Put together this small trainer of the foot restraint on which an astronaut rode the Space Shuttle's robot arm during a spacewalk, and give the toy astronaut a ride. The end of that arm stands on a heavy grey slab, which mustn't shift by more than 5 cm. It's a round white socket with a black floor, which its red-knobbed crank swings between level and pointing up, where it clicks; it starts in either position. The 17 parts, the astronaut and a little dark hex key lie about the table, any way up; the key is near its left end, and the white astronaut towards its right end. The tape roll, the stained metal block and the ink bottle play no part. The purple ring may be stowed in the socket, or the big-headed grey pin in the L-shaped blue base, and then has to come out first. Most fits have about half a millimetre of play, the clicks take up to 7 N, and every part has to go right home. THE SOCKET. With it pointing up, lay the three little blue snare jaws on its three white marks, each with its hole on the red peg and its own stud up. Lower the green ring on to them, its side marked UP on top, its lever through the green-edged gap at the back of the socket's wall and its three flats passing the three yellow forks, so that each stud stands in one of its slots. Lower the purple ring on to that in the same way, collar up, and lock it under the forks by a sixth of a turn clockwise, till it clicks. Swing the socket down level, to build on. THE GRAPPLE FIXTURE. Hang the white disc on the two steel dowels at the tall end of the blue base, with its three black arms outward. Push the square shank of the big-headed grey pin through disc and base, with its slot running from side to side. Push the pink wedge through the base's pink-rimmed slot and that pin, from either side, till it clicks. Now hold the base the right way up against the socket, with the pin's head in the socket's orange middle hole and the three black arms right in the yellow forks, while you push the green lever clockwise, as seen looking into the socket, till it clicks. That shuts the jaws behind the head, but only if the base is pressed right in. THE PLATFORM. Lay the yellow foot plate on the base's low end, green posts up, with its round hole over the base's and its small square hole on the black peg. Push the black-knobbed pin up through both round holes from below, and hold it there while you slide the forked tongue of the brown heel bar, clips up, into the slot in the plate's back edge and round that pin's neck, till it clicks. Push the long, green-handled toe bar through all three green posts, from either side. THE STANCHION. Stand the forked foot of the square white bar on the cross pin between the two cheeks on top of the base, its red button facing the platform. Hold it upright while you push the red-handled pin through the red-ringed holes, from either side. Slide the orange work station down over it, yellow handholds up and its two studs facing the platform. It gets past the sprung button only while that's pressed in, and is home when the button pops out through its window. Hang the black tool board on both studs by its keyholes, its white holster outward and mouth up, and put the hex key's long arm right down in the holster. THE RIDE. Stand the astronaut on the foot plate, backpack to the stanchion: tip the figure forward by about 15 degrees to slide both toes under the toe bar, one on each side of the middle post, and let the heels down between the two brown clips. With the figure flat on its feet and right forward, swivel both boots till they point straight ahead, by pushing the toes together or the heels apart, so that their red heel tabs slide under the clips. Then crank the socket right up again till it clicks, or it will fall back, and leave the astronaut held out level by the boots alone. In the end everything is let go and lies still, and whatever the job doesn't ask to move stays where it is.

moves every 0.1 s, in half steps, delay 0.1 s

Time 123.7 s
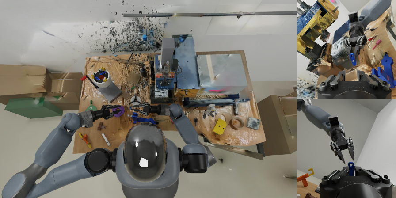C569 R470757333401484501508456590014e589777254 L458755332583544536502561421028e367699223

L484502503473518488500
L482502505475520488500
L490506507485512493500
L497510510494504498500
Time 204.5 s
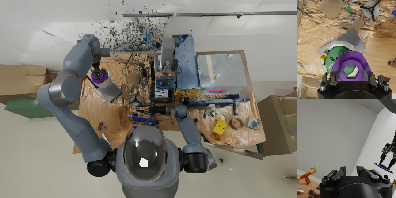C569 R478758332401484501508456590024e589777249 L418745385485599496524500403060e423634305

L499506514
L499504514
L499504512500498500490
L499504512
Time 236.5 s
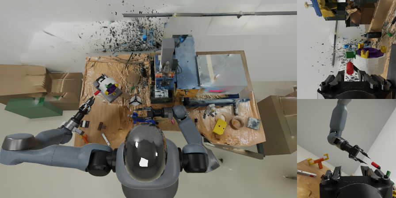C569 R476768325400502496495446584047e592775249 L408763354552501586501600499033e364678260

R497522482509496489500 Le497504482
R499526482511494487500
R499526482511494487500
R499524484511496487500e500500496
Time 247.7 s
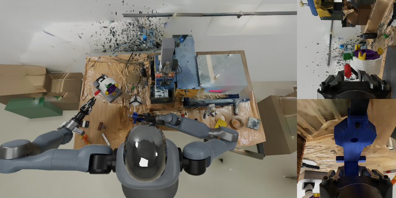C569 R475813330414548518479501402034e618749281 L411765353551508586499600491033e364676253

L527508490482500503500
L527510490480500504500
L529508490480500504500
L527508490484500503500
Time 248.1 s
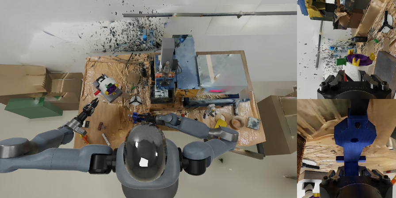C569 R475813330414548518479501402034e618749281 L416768351550523584495597476033e367667254

L527508492484500503500
L527510492482500503500
L531508490480500504500
L527508490482500503500
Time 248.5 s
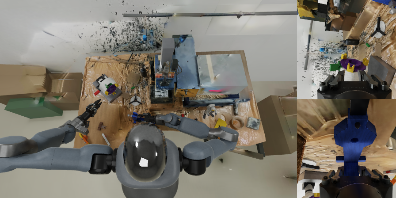C569 R475813330414548518479501402034e618749281 L421770349548536580492593463033e370661254

L529508490484500503500
L529510490482500503500
L531510490480500504500e519468515
L527508492482500503500e517470515
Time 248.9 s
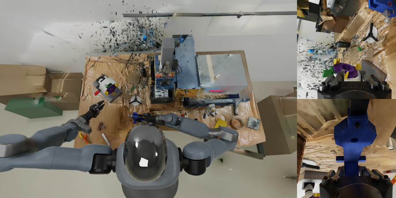C569 R475813330414548518479501402034e618749281 L426772348547547575490587452033e373655256

L527510490482500505500
L527510490482500505500
L531508490482500503500
L527508490484500503500
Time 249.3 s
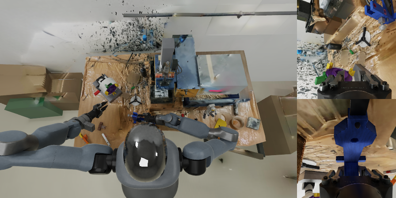C569 R475813330414548518479501402034e618749281 L430775346544558568487579441033e376651258

L527508490482502503500
L527512490480500504500
L529510492482500505500
L527510490484500505500
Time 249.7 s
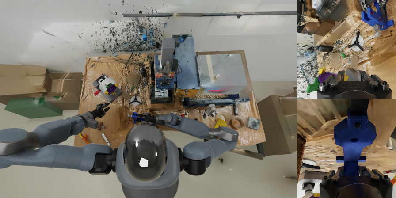C569 R475813330414548518479501402034e618749281 L435776344543567561486572432033e377648259

L525508490484500503500
L527510490480500504500
L527510490480502506500
L525508492484502505500
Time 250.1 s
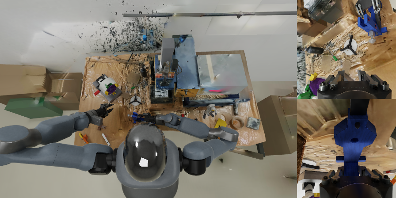C569 R475813330414548518479501402034e618749281 L440779342540577550483560422033e379647262

L525510490484500503500
L527512490482500503500
L527512490480500506500
L523510492482500505500
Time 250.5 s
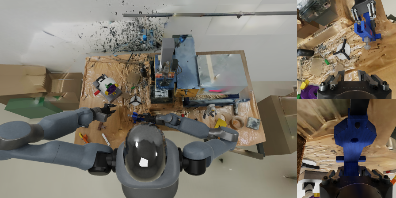C569 R475813330414548518479501402034e618749281 L445781340537584540482549415033e380647267

L523510492484500505500
L523512492482500505500
L525512492480500504500
L522510494484500503500
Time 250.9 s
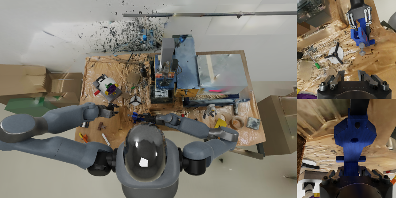C569 R475813330414548518479501402034e618749281 L450783338535589529481536409033e382646275

L520510494484500505500
L523512492480500506500
L526512494480500506500
L522512494484500505500
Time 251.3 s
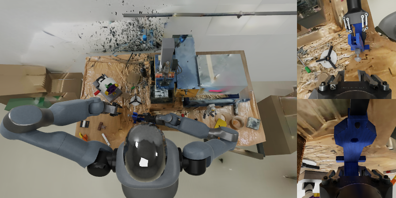C569 R475813330414548518479501402034e618749281 L455785336532593518480525405033e386646283

L522512494484500505500
L521512492482500505500e521506542
L520510496484500503500e519508539
L520508496486498503500
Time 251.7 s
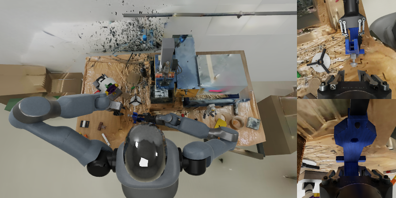C569 R475813330414548518479501402034e618749281 L459787334528596507480513403033e391646291

L514508497490500503500
L512510497492500503500
L510514497494500502500
L508514499
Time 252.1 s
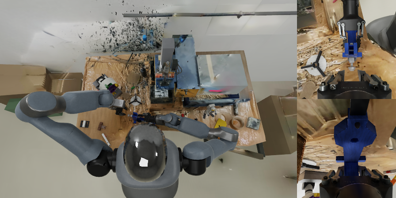C569 R475813330414548518479501402034e618749281 L462789333526596500480505402033e395647298

L508514497496500500500
L508512499
L506510500496500500500
L506510500
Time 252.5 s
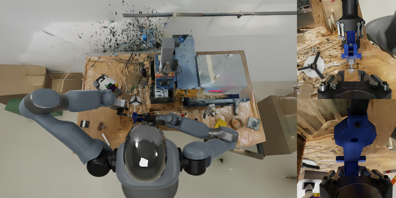C569 R475813330414548518479501402034e618749281 L463791333526596498480503402033e397648300

L506510500496498500500
L508508497
L506508500
L506510498498500502500
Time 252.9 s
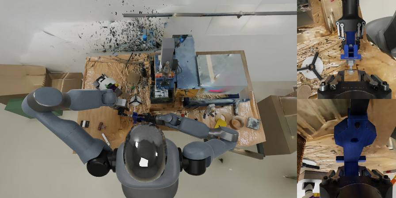C569 R475813330414548518479501402034e618749281 L464792332526596496480501402033e398649303

L506510498
L508508499498500500500
L506508500496500500500
L506510500
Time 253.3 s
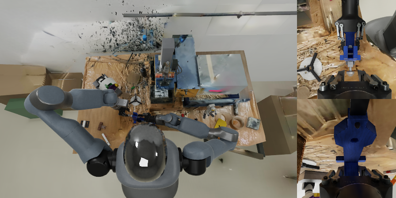C569 R475813330414548518479501402034e618749281 L465794332525597494480499402033e399650305

L506510500
L506506500
hold
hold
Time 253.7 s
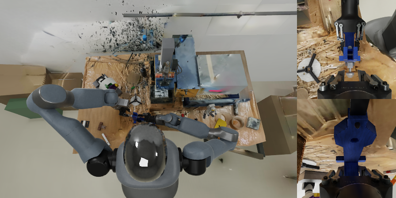C569 R475813330414548518479501402034e618749281 L466795332525597493480499402033e400651307

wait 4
L502508500
L506516498
L506520498498500500500
L506518498
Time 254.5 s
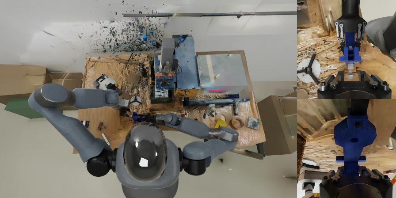C569 R475813330414548518479501402034e618749281 L467798332525597493480498402033e401652308

L504514500
L504512498
L504512500
L504512500
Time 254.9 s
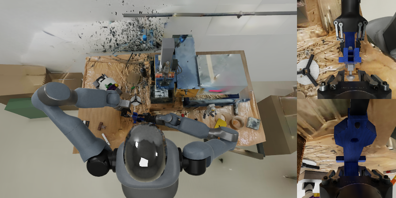C569 R475813330414548518479501402034e618749281 L467800332525597493480498402033e402654311

L504510500498500498500
L504508498
L502508500
L504508500
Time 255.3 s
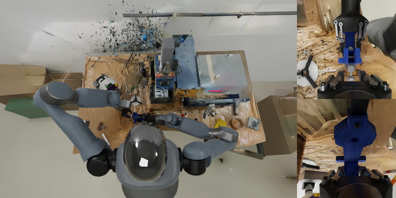C569 R475813330414548518479501402034e618749281 L468802331526596492480497402033e402656312

L504510500
L504508498
L502506498
L502508500
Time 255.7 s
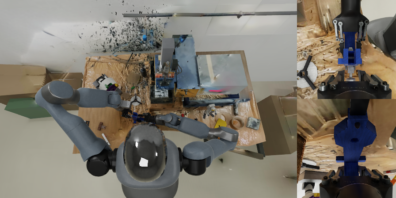C569 R475813330414548518479501402034e618749281 L469804331526596492480497402033e403657313

L502510500
L502508500
L502508500
L502506500
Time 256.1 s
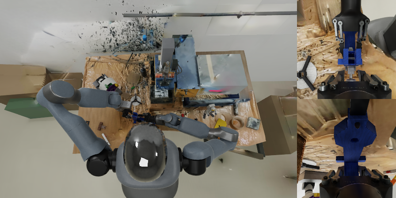C569 R475813330414548518479501402034e618749281 L469806331526596492480497402033e403658315

hold
hold
hold
hold
L500500500500500500467
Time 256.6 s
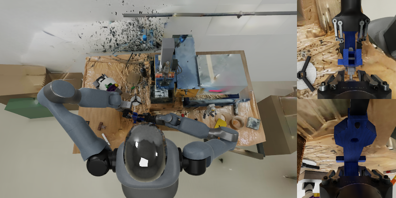C569 R475813330414548518479501402034e618749281 L469806331526596492480497402033e403658315

L500500500500500500467
L500500500500500500477
L500500500500500500485
L500500500500500500484
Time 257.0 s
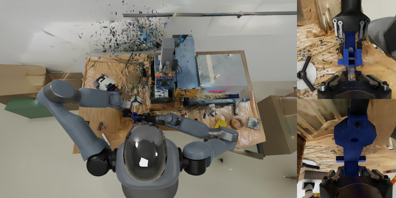C569 R475813330414548518479501402034e618749281 L469806331526596492480497402016e403658315

L500500500500500500484
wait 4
L496500500
L492500501
L490500503
L490500503
L488500503
L486500503
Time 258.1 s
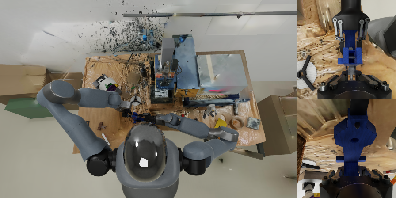C569 R475813330414548518479501402034e618749281 L468806331526596492480497402016e403658315

L484500503
L486500503
L484502503
L484500503
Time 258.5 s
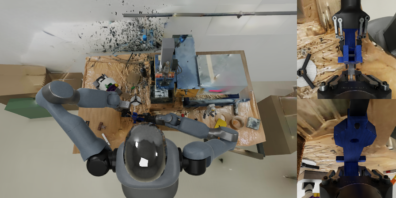C569 R474813330414548518480501402034e618749281 L467806332526596492480497402016e402658314

L484500503
L486500503
L488500503
L486500503
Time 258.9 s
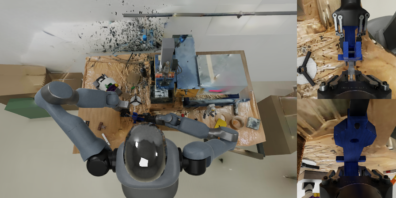C569 R474813330414548518480501402034e618749281 L465806332526596492480497402016e401658313

L486500503
L488500503
L488500503
L486500503
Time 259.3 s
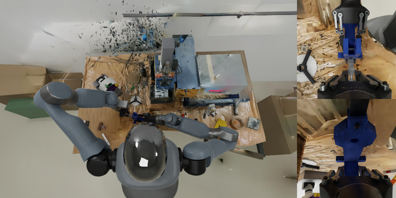C569 R474813330414548518480501402034e618749281 L464806332526596492480497402016e400658312

L486500503
L488500503
L488500503
L486500503
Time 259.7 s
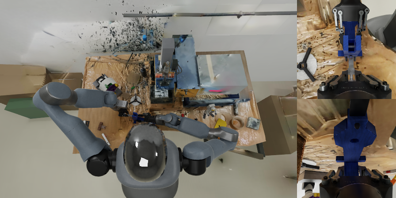C569 R475813330414548518480501402034e618749281 L462806333526596492480497402016e400658312

L486500503
L488500503
L488500503
L486500503
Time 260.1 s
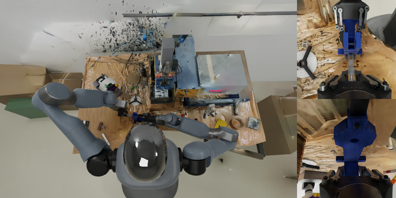C569 R475813330414548518480501402034e618749281 L461806333526596492480497402016e399658311

L484500503
L488500503
L488500503
L486500503
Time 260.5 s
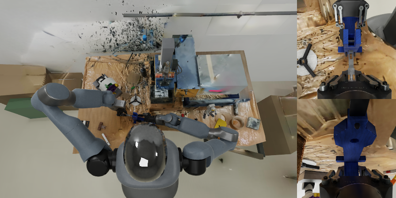C569 R475813330414548518480501402034e618749281 L459806333526596492480497402016e398658311

L484500503
L492498503
L492498503
L490498503e487504491
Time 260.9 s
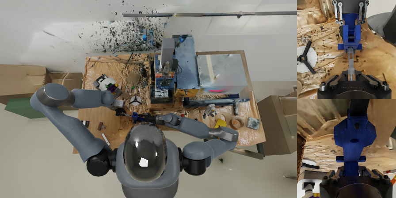C569 R475813330414548518480501402034e618749281 L457806334526596492480497402016e398658310

L488498503e487504491
L494498504
L498498502
hold
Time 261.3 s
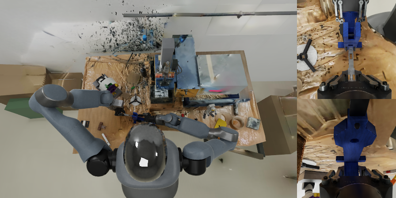C569 R475813330414548518480501402034e618749281 L456806334526596492480497402016e396657308

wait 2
L478482496502502504490
L457468491502506506490
L463480491502506504490
L473502490502506502490
L475512488502506502490
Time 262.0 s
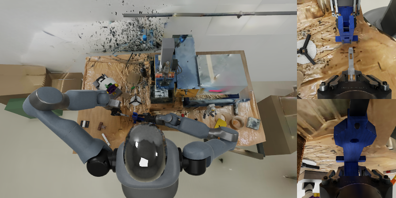C569 R475813330414548518480501402034e618749281 L448803333522597493476498403016e394654304

L475510490502504504490
L477510492500504504490
L477510492500504502490e487508491
L477510494502504502490e485508489
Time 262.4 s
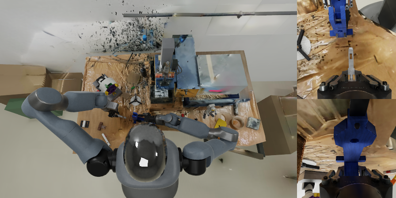C569 R475813330414548518480501402034e618749281 L444805331520598493473499404016e393654303

L479510492
L487510493
L494514494500502500490
L496516496
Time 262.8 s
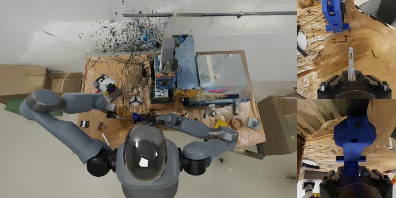C569 R475813330414548518480501402034e618749281 L440807330519598494471499404016e391656302

L496516496
L494514498
L496512496500502502490
L496512496
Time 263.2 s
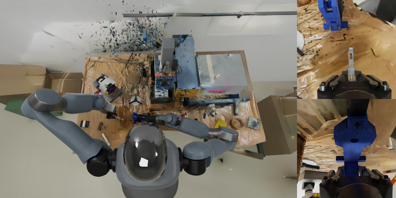C569 R475813330414548518480501402034e618749281 L439810330519598493471499404016e391657303

L496510496
L496510498
L496510498
L498512498
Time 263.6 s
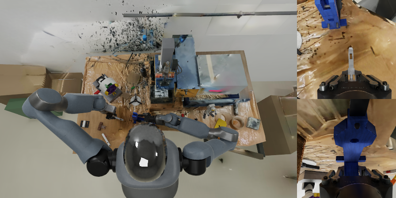C569 R475813330414548518480501402034e618749281 L438811329518598494470499405016e391658304

L498510496
L496510498
L496510498500502500490
L496512496
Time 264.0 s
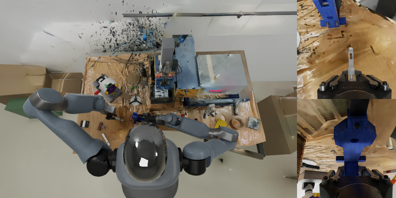C569 R475813330414548518480501402034e618749281 L438813329518598493470499405016e391659305

L498510498
L498508498
L498506500
hold
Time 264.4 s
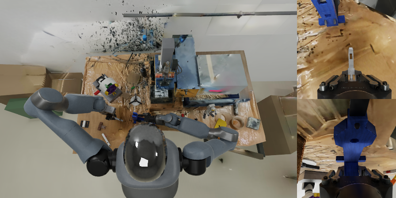C569 R475813330414548518480501402034e618749281 L437815329518598493469499405016e391660306

hold
hold
L502504498
L502508498
L502510498
